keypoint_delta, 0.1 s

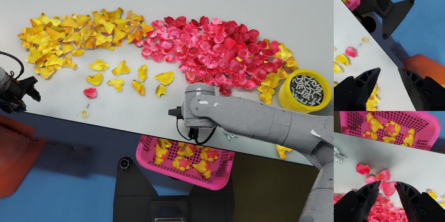R 73 783 252, -1 97 23, -100 -1 4, 40. L -452 721 266, 0 100 0, -77 -1 -63, 43. Camera 853, -1 95 32, 100 1 0

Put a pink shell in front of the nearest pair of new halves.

R441502514454498507534498500 L500500500497500497503500503
